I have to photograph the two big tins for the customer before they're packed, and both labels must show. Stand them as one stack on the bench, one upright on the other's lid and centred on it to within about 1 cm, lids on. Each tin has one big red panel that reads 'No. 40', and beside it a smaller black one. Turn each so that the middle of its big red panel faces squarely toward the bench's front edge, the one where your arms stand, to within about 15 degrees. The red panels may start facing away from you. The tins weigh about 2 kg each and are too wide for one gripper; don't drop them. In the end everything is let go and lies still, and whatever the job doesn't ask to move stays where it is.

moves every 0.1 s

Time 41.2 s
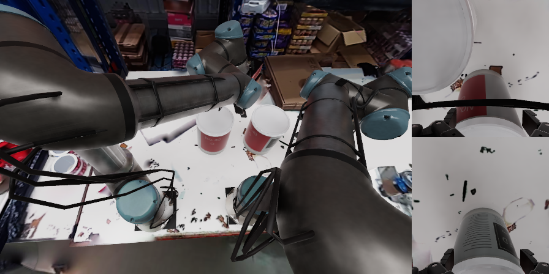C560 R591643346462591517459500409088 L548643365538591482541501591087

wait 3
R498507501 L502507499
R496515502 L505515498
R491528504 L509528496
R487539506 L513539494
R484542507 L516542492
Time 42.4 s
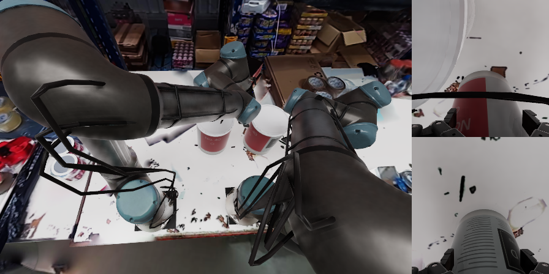C560 R585657349462591517459500409088 L554657363538591482541500591087

R492509503 L508509496
R494503502 L505502497
R496498501 L504498498500500500500
R497496501 L504495498
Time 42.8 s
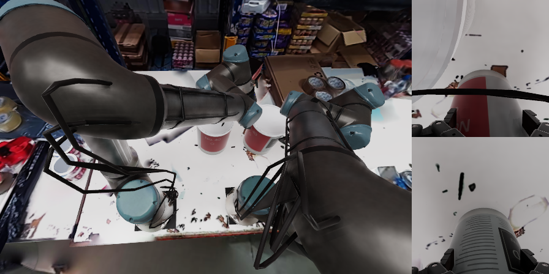C560 R584658350462591517459500409088 L555658362538591483541500591087

R497494501501500501500 L504493498500500499500
R498492502 L504491498
R498491503 L504490498500500498500
R498490503 L505488499
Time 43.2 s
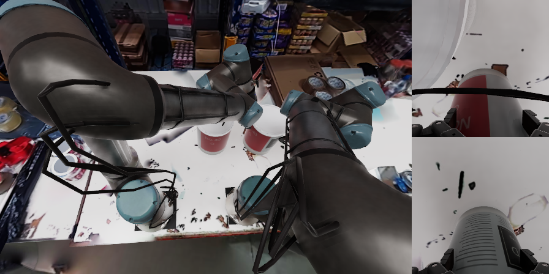C560 R583657350462591517459500409088 L555658362538591483541500591087

R498490502 L505487499
R498489502 L505486499
R498488502 L505484499
R498488502 L505484499
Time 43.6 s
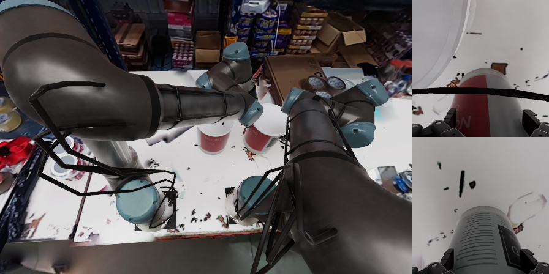C560 R583655350462591517459500409088 L555656362538591483541500591087

R498488502 L505485499
R498491502 L505487499
R498493502 L505489499
R497495502 L505491499
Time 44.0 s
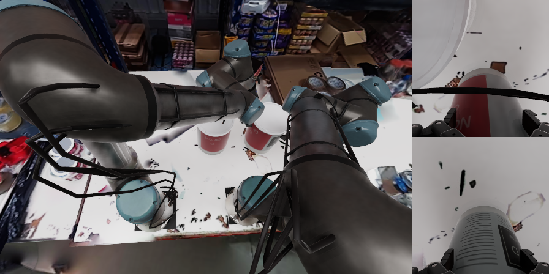C560 R583653350462591517459500409088 L555654362538591483541500591087

R497496502 L505493499
R497497502 L505493499
R497497502 L505494499
R497497502 L505494499
R497497502 L505494499
R497498502 L505494499
R497498502 L505494499
R498498502 L505494499
R498498502 L505494499
R498498502 L505494499
R498498502 L505494499
R498498503501499502500 L505494498
R498498503501497502500 L505494498500498498500
R498497504501496502500 L504494497500497498500
